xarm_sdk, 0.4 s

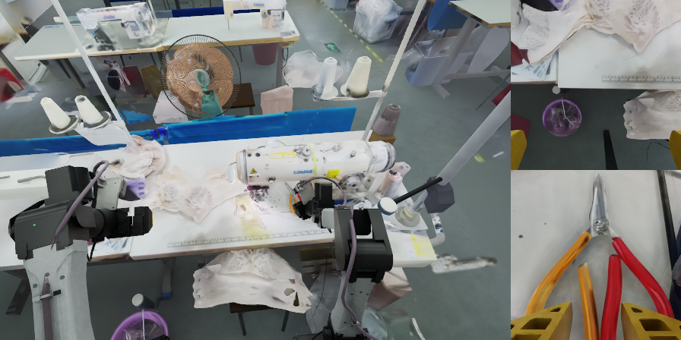R 466 -231 19, 67 21 -71, 37 -92 9, 32. L 271 282 324, 50 3 -87, 2 -100 -2, 94. Camera -52 -22 871, 64 -4 -77, -8 -100 -2
right.set_servo_cartesian([466.1, -230.5, 18.8, 173.1, -44.1, 26.8])
right.set_gripper_position(285)
left.set_servo_cartesian([271.4, 282.4, 323.8, -178.8, -29.8, 0.8])
left.set_gripper_position(850)

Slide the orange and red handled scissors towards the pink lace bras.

right.set_servo_cartesian([464.6, -232.6, 15.9, 173.4, -43.7, 26.2])
right.set_gripper_position(277)
